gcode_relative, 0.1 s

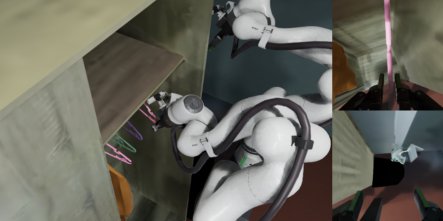R 346 -435 509, 50 -1 -87, -2 -100 0, 90. L 385 -9 322, 54 -15 -83, -27 -96 0, 24. Camera -107 718 1373, 36 -58 -74, -85 -53 0

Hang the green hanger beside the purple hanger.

T1 G91 G1 X0.0 Y0.0 Z0.0 A0.0 B0.0 C0.0 S90.8
T2 G91 G1 X0.0 Y0.0 Z0.0 A0.0 B0.0 C0.0 S23.8
